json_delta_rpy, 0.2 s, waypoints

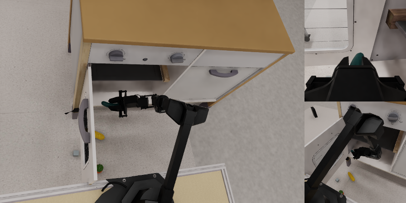R 358 51 299, 11 89 -44, 99 -11 3, 20. Camera 40 242 1112, 35 -37 -86, -16 -93 34

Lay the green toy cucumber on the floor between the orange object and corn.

{"arm": {"position": {"x": -32.0, "y": 4.4, "z": -58.3}, "rotation": {"roll": -2.0, "pitch": 1.7, "yaw": 1.9}, "grip": 0.00}}
